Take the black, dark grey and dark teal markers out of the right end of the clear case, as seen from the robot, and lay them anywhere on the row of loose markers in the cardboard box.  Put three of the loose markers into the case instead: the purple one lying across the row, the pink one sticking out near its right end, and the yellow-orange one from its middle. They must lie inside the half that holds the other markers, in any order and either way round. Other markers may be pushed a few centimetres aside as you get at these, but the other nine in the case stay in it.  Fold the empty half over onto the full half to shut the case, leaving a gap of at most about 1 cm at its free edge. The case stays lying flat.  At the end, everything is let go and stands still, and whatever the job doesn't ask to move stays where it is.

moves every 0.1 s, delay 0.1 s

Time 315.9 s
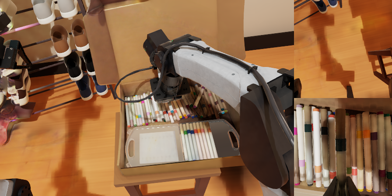C551 R501629359493595530598501520009 L403578354507588547599500484098

R495530504
R496532504
R496524504
R496515505
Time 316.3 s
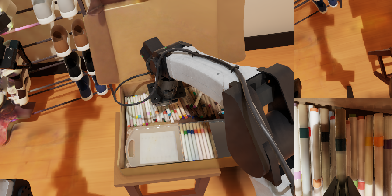C551 R501636359494596526598500520009 L403578354507588547599500484098

R495506506503501500500
R495503506503501500500
R496503504502500499514
R497503504502500499511
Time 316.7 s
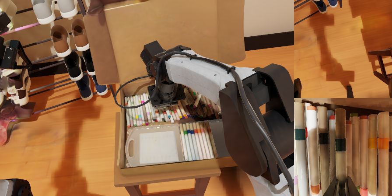C551 R500638359494596527598500520013 L403578354507588547599500484098

R498504503502500499507
R499503503
R500502502
R501502500
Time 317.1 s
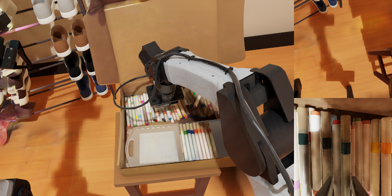C551 R499639360494595529598500520021 L403578354507588547599500484098

R502490496
R502477494
R516469492499501499500
R530461492501503498500
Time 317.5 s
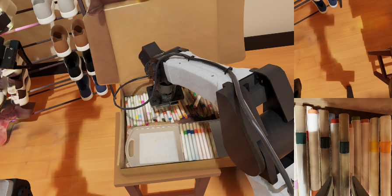C551 R500639359496596528598499520021 L403578354507588547599500484098

R553463493502504497500
R572467494503506496500
R585476494502506495500
R584483495502505494500
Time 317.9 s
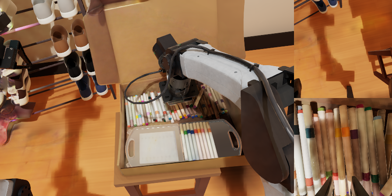C551 R514633358500596528599496514021 L403578354507588547599500484098

R566488496503503494500
R551488498504501495500
R533494501505499497500
R520500502505498499500
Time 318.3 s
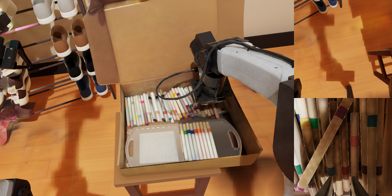C551 R536634356508596526599490507021 L403578354507588547599500484098

R511497502505497500495
R507491504505498501495
R504485506506498501500
R503483505505499501500
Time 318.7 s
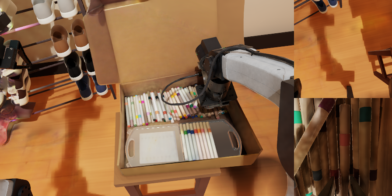C551 R539638355509596526599489508016 L403578354507588547599500484098

R504484503504499501500
R504484501504499501500
R503486501503500501500
R502490500
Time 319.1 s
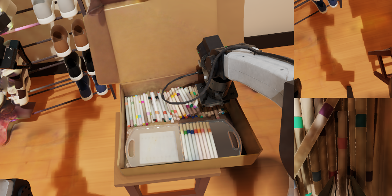C551 R539635356509595529599489509016 L403578354507588547599500484098

R500497499
hold
hold
R499502499
R499502499
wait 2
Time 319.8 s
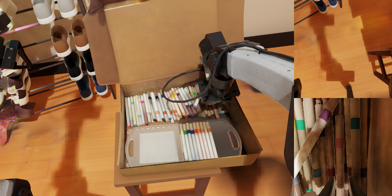C551 R539633357508595530599489509016 L403578354507588547599500484098

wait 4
R500505501
R500509501
R499512501
R499515501
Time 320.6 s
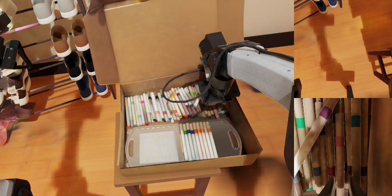C551 R539633356508595530599489509016 L403578354507588547599500484098

R500518500
R500520499
R500517499
R500514500
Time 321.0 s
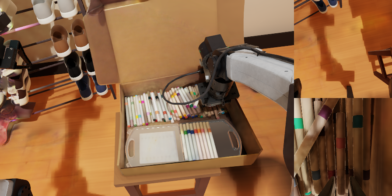C551 R539636356508595530599489509016 L403578354507588547599500484098

R500511500
R500510500
R500510499
R500510498
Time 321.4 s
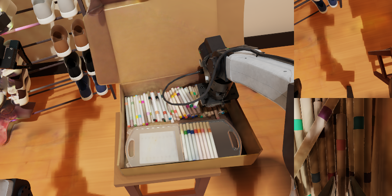C551 R539636357508595531599489509016 L403578354507588547599500484098

R500509498
R500506499
R500503500
R501502499
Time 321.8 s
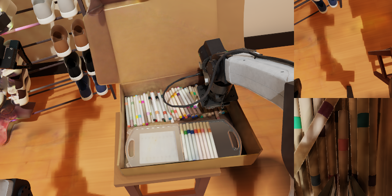C551 R539638357507595530599490509016 L403578354507588547599500484098

hold
hold
R501500499500500500495
R501500499500500500495
R501500499500500499494
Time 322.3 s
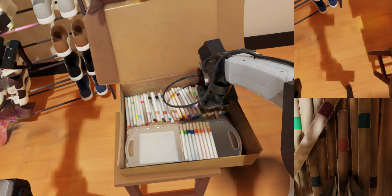C551 R539639357507595530599490509012 L403578354507588547599500484098

R501500499500500499495
R501500498500500499495
R501500498500500499495
R501500498500500499495
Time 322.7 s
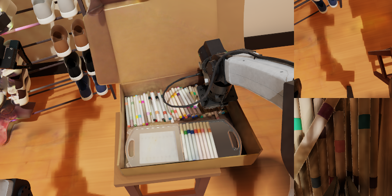C551 R539639357507595531599490509009 L403578354507588547599500484098

R501500498499500499506
R501489495
R502477491
R501466480499500500500
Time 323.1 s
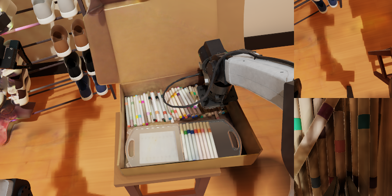C551 R539639356508595530599489509009 L403578354507588547599500484098

R499456471500500502500
R494460456502501506500
R491473441501502508500
R487489433498502510500
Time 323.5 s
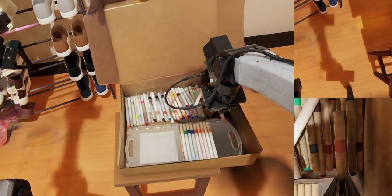C551 R541631346509595529599489507009 L403578354507588547599500484098

R484495438498502511500
R484500457500502510500
R486504471502502509500
R487511488502501507500
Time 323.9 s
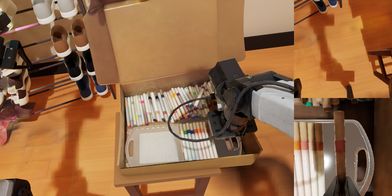C551 R540632325505597524600494506009 L403578354507588547599500484098

R488515500504501507500
R488506509505500506500
R488499510505500506500
R488494510504499505500
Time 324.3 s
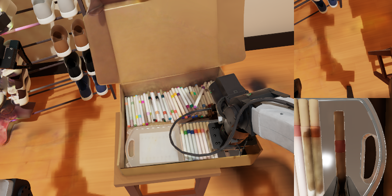C551 R540638322504597523600495504009 L403578354507588547599500484098

R489494509504499505500
R489494507503499505500
R490494506503499505500
R491495506502499504500
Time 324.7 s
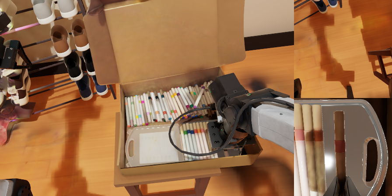C551 R539638322502597525600497504009 L403578354507588547599500484098

R494495505502499503500
R496495505
R498495504
R499495504
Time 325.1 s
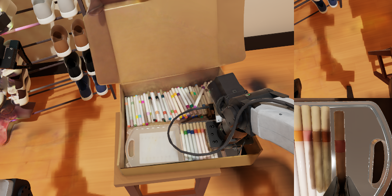C551 R538638323499597525600499505009 L403578354507588547599500484098

R499496503
R500498502
hold
hold
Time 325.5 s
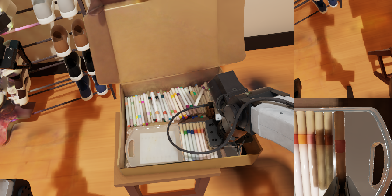C551 R537637324499596527600500505009 L403578354507588547599500484098

hold
R501505500
R501510501
R501513501
R501517498
R502519495
R503518494
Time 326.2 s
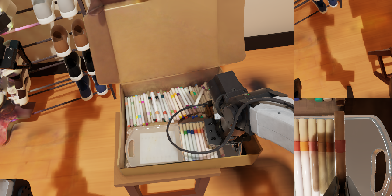C551 R537638326498596529600501505009 L403578354507588547599500484098

R502514495
R502511495
R503510494
R503510493497500499500
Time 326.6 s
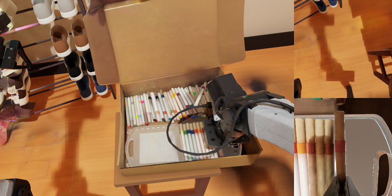C551 R537640326498596529600501505009 L403578354507588547599500484098

R503510493497500499500
R503510492497500499500
R503509493497500499500
R502507495
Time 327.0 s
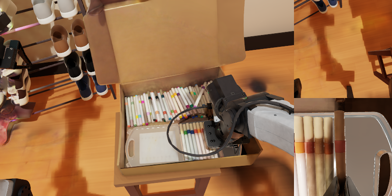C551 R537641326498596529600501505009 L403578354507588547599500484098

R502505495
R502505495
R502504495
R502504495
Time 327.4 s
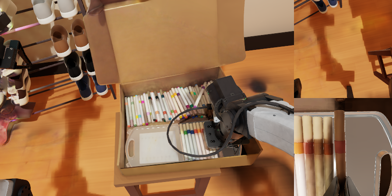C551 R537641326498596529600501505009 L403578354507588547599500484098

R502503495
R502503495
R502503495
R502503495
R501503495
R501503496
R501502497
R501503497
R501502497
R501502497
R501502497
R501502497
R501502497
R501502497
R501502497
R501502497
R501502497499500499514
R501502497499500499506
hold
R498494507503500501500
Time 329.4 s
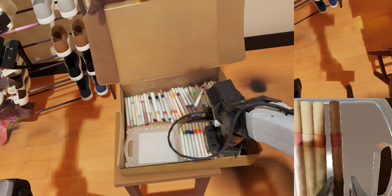C551 R537643323499597525600500505017 L403578354507588547599500484098

R499494507504500500500
R499494507504500500500
R499494507504501500500
R500480506504501500500
R500466504504501500500
R498453511504503500500
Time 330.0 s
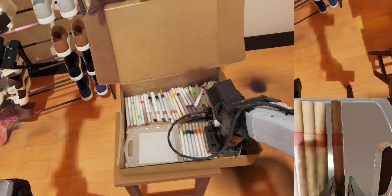C551 R538643322500597523600499505015 L403578354507588547599500484098

R495441524507505501500
R488447556512514502500
R485463574512522501500
R484481585509527500500
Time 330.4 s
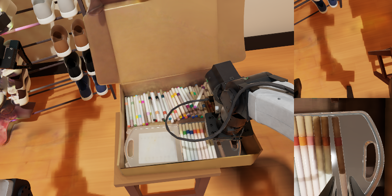C551 R537632327502598521600498499015 L403578354507588547599500484098

R484485589510530500500
R486480584512531501500
R487476577514532501500
R490480559512524501500
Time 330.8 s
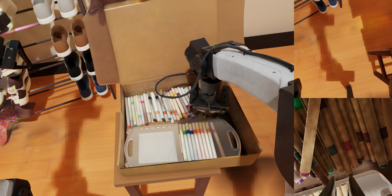C551 R532634354511597519595495469015 L403578354507588547599500484098

R492487545510515501500
R495488528509508501506
R496485521509505501506
R495486518509503501500
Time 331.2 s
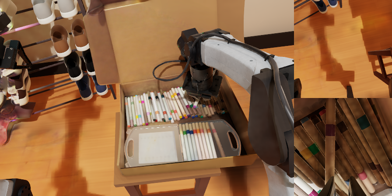C551 R532634360515597519591494458020 L403578354507588547599500484098

R494486518509502502500
R494486519509502502500
R494486519509502502500
R494486517509501501500
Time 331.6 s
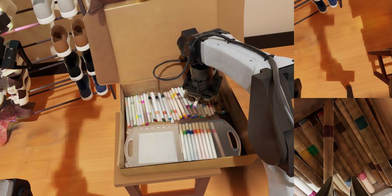C551 R531634361515597520590495457020 L403578354507588547599500484098

R495487514508501501500
R496490510506500501500
R498493506504500501500
R500494504
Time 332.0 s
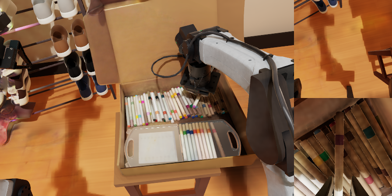C551 R530632365514596525590498456020 L403578354507588547599500484098

R501495501
R501496500
R501496500
R501496500
R501496500
R501496500
R501496500
R501496500
R501497500
R500497500
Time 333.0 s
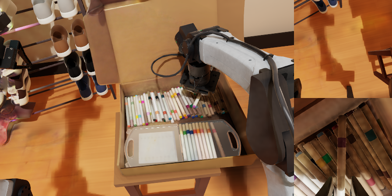C551 R530632365514596526590499456020 L403578354507588547599500484098

R500498499
hold
hold
hold
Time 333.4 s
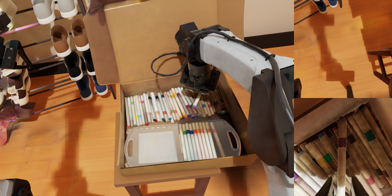C551 R530631365514595527590500456020 L403578354507588547599500484098

R500502499
hold
R500502499
R500502499
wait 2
R500505500
R499509500
R499512500
R499514500
R500516500
R500516500
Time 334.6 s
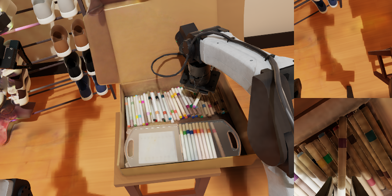C551 R530632365514595527590500456021 L403578354507588547599500484098

R500516500
R500517500
R500514500
R499513500
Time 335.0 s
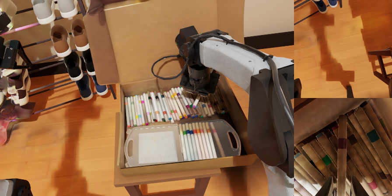C551 R530634365513595527590500456021 L403578354507588547599500484098

R499511500
R500511499
R500512498
R500512498
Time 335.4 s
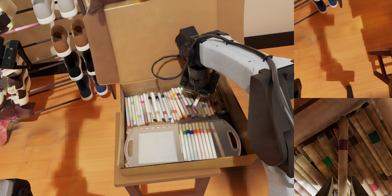C551 R530634366513595528590500456021 L403578354507588547599500484098

R500510499
R500507500
R500506500
R500506500
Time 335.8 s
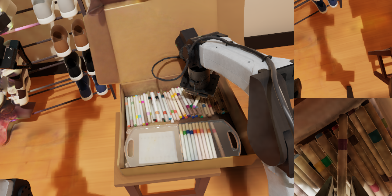C551 R530635365513595528590500456021 L403578354507588547599500484098

R500506499
R500505499
R500502499
hold
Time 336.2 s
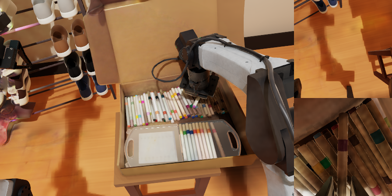C551 R530636365514595527590499456021 L403578354507588547599500484098

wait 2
R500500499500500500495
R500500499500500500495
R500500500500500500492
R500499501500500500493
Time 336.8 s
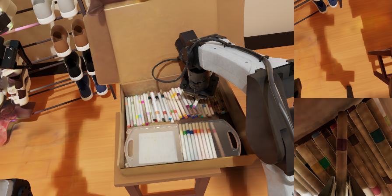C551 R530637365514596526590499456015 L403578354507588547599500484098

R500499501500500500494
R499498501500500500495
R499498501500500500495
R500498501500500500495
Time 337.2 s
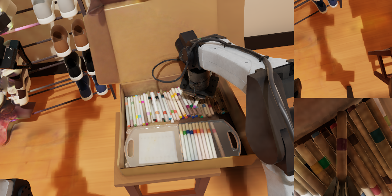C551 R530637365514596526590499456009 L403578354507588547599500484098

R499498501500500500495
R497485497500500500506
R496471493
R501469475502493499500
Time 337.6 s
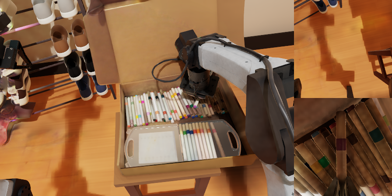C551 R530636365514596525590498456009 L403578354507588547599500484098

R507471457503487498500
R517478434504478496500
R521480429507472496500
R521486432509468497500
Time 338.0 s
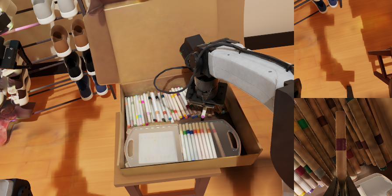C551 R534632348514596525594494468009 L403578354507588547599500484098

R519491439510467498500
R512498457509472499500
R509505471508477499500
R503515489506485500500
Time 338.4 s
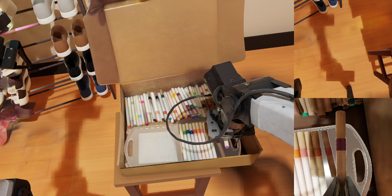C551 R540631326509594532600492495009 L403578354507588547599500484098

R500524498505491501500
R498516504505495502500
R497507507505497503500
R497500507505498503500
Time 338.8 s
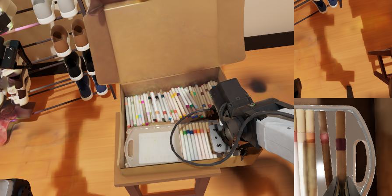C551 R541637323507594534599490505009 L403578354507588547599500484098

R498499505503499503500
R499500502502499502500
hold
hold
